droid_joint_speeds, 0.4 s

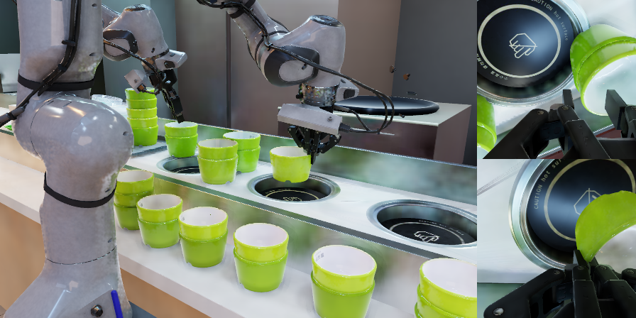R joints -6 3 -10 -131 31 145 -52, 560 -470 83, 30 21 -93, -21 97 15, 5. L joints -4 10 -32 -117 29 142 -27, 557 2 140, 39 -1 -92, 45 87 18, 40. Camera -308 -920 345, 76 60 -27, 62 -79 0

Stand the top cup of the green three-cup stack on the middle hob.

[-0.01, 0.00, 0.01, 0.00, 0.00, 0.00, 0.00, 1.00, -0.04, -0.01, 0.04, 0.00, -0.01, 0.01, 0.01, 0.55]
